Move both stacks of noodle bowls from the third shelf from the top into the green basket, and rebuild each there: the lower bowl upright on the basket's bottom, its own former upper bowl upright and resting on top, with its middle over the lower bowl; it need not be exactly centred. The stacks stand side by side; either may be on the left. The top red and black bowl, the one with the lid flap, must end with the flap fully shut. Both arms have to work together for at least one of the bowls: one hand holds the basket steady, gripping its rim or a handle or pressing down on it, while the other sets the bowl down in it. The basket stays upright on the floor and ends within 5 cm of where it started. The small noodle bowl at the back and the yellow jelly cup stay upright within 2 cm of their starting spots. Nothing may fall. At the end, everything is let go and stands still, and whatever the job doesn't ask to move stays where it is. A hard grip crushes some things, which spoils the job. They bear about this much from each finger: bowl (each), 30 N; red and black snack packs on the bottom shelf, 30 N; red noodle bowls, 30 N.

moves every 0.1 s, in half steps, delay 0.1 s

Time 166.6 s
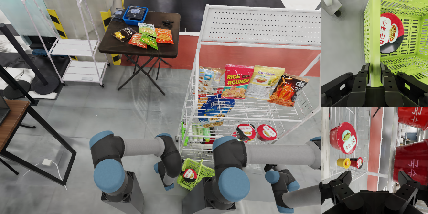C556 R697814370493533594497406533085 L553919350533593483583463458017

R426710517499492502500
R429670514499494502500
R446612510
R469552506
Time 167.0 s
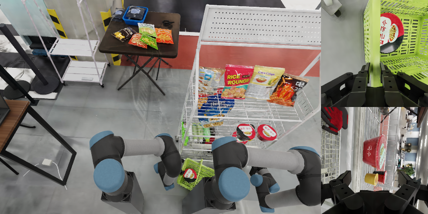C556 R687849372489534593495406534085 L553919350533593483583463458017

R485516503
R490506502
R493506502
R493506502
R490506502
R493504502
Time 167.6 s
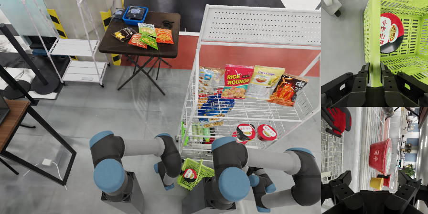C556 R684853373488534593495406534085 L553919350533593483583463458017

R496502502
hold
hold
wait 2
R498506509500498500466
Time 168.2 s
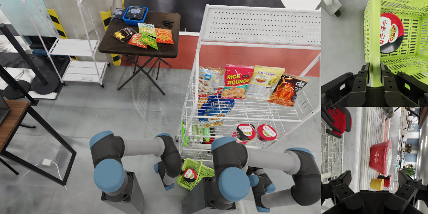C556 R684853373488534593495406534085 L553919350533593483583463458017

R496510517502498501466
R495514525502498501460
R497512526503500500467
R497510526503500500465
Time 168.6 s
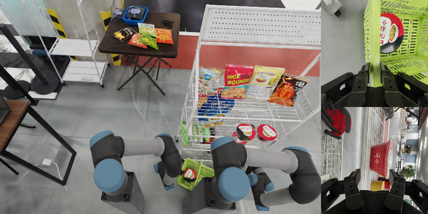C556 R683855377487533593495406533043 L553919350533593483583463458017

R497510526503502500475
R498510527502500501470
R498510527503500500484
R498508527503500500486
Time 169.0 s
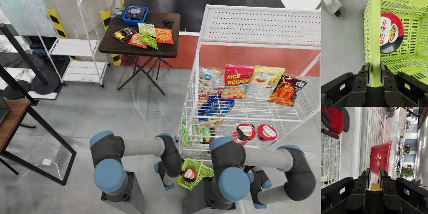C556 R683857381487532594496405532003 L553919350533593483583463458017

R497506526
R497506529
R497504529
R497504529
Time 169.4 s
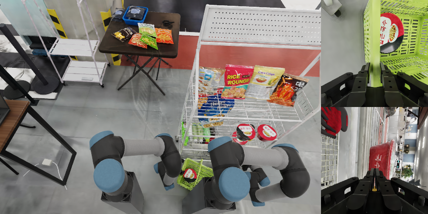C556 R682859386487532594496405531003 L553919350533593483583463458017

R497502526
R498502524
R499500520
R499498520503500500497
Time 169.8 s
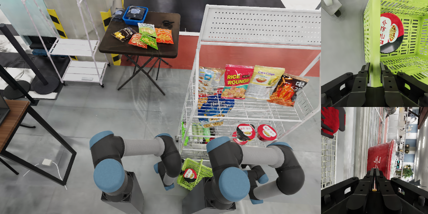C556 R681859391487532594496405531003 L553919350533593483583463458017

R498498519
R498498519
R499498517
R498496519502500501500
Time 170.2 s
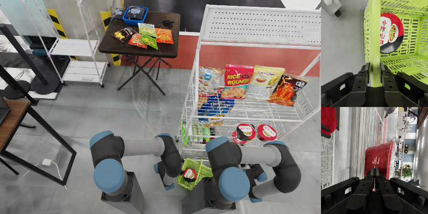C556 R681859394487531594496405531001 L553919350533593483583463458017

R498496519
R498492519504500501499
R499490517
R500486516
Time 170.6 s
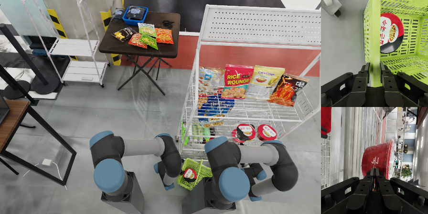C556 R681859397487530595496405529001 L553919350533593483583463458017

R499486514
R500484513
R501482514503500500499
R504480514
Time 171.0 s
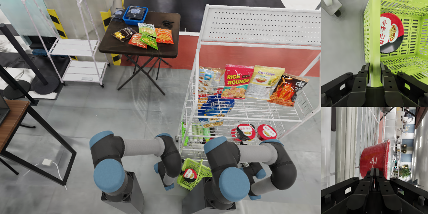C556 R680856399487529595497404529001 L553919350533593483583463458017

R504480514
R503482513
R504480511
R506484508
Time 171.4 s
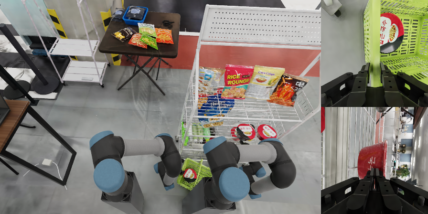C556 R679854401487528595497404528001 L553919350533593483583463458017

R506488505
R507494504
R507494501
R507494501
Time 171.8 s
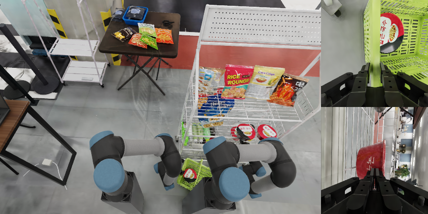C556 R679853402487528595497404528001 L553919350533593483583463458017

R506496499
R506496502
R504496501
R503498500
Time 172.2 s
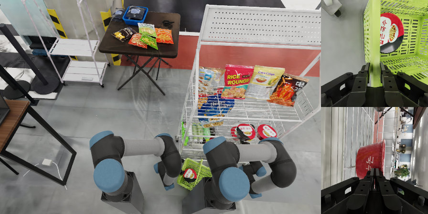C556 R680853402487528595496404528001 L553919350533593483583463458017

hold
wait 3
R500498500
R500496503
R500496503
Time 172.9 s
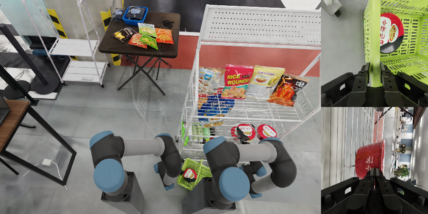C556 R680853402487528595496404528001 L553919350533593483583463458017

R501496506
R499496504
R499494504
R499496504
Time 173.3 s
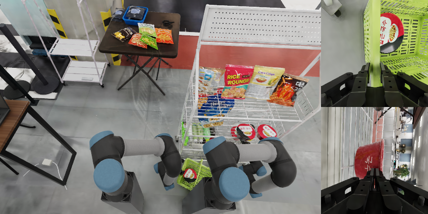C556 R680852403487528595496404528001 L553919350533593483583463458017

R499496507
R499496507498500499499
R498496506
R496496505
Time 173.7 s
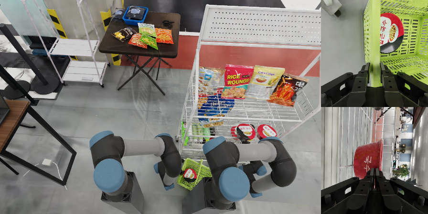C556 R680851403488528595496404528001 L553919350533593483583463458017

R497496503
R497496503
R499496504497498500499
R499496507
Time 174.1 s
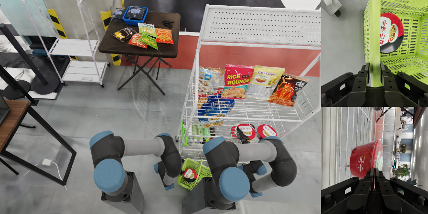C556 R680851404488529595496404528001 L553919350533593483583463458017

R499496507
R498496506
R498496506
R498496506
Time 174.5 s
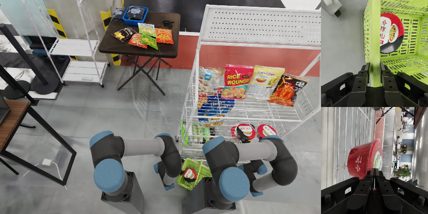C556 R680850405487529595496404529001 L553919350533593483583463458017

R499498504
R499498504
R499496504498500499499
R499496507
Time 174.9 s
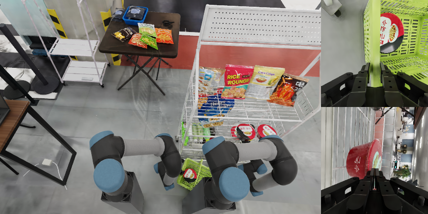C556 R680850405487530595496404529001 L553919350533593483583463458017

R499496507
R499496507
R496496505497500500499
R498496506
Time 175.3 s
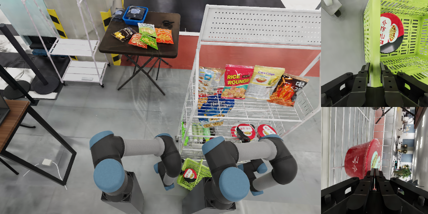C556 R680849406487530595496405530001 L553919350533593483583463458017

R499498504
R499498504
R498498506
R498496506
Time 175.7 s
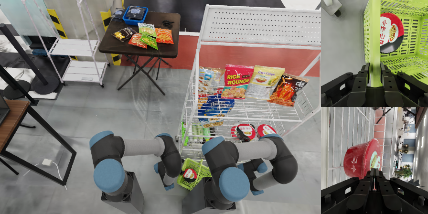C556 R680848406487531594496405531001 L553919350533593483583463458017

R499496507
R498496506
R498496506497500500499
R498496506
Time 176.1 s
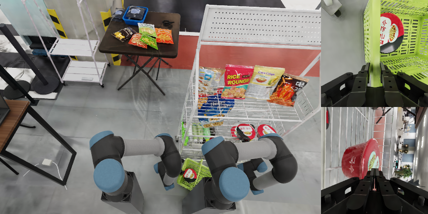C556 R680848407487531594496405531001 L553919350533593483583463458017

R499498504
R499498504
R498498506
R499496507
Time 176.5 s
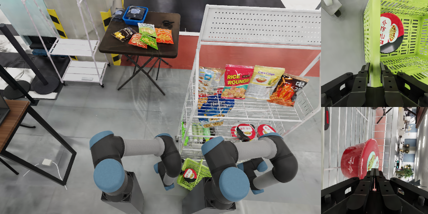C556 R679847408487532594496405532001 L553919350533593483583463458017

R499496507
R498498506498500499499
R498498506
R499496507
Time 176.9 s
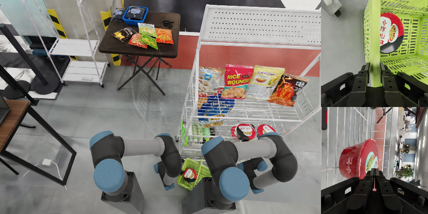C556 R679847409488532594496405532001 L553919350533593483583463458017

R499496504
R499496504
R499498504498498499499
R499496507
